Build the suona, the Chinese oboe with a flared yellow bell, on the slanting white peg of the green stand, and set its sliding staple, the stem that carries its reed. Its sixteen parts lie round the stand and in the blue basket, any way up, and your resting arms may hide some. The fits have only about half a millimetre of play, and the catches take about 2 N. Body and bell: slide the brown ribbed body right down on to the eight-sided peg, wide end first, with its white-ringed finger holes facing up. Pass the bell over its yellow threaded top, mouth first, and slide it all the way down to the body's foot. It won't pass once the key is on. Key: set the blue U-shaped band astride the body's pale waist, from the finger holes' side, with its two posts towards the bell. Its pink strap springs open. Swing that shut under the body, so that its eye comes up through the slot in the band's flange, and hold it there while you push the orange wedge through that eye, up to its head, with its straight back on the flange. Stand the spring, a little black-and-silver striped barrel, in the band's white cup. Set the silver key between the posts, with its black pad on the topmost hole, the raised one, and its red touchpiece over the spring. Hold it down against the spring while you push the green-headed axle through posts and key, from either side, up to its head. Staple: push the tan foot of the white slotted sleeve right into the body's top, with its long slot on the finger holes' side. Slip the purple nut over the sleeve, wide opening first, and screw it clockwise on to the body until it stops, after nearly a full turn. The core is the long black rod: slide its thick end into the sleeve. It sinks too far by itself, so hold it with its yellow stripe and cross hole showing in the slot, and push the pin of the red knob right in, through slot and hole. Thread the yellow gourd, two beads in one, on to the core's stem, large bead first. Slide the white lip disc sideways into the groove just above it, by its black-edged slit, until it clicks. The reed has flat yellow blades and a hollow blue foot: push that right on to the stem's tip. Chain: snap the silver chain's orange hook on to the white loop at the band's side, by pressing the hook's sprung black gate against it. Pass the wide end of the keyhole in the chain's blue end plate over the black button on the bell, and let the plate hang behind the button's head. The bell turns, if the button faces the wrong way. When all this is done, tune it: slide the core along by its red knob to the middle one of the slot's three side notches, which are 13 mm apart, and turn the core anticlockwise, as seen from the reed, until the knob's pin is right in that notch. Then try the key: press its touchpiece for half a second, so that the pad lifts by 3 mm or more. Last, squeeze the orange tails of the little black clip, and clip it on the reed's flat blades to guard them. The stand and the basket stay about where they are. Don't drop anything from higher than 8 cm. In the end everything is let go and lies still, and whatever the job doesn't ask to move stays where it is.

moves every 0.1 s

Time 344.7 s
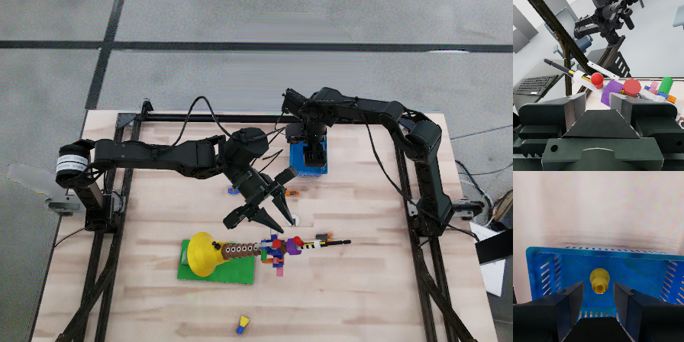C566 R544757384500600501502501400032 L519689301565527429428551453027

R500506500
R500505500
R501506500
R501507500
R501506500
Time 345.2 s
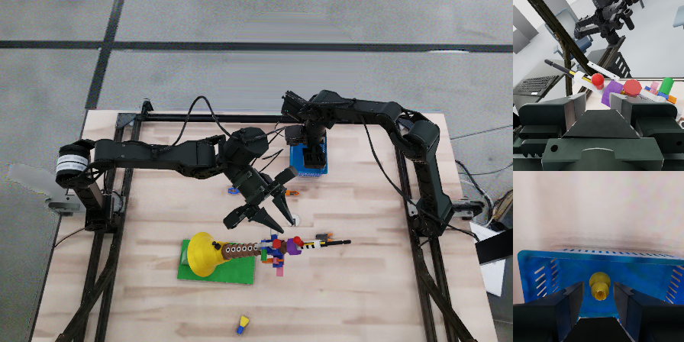C566 R544759384500600501502501400032 L519688301565527429428551453027

R501506500
R501505500
R501503500
hold
hold
hold
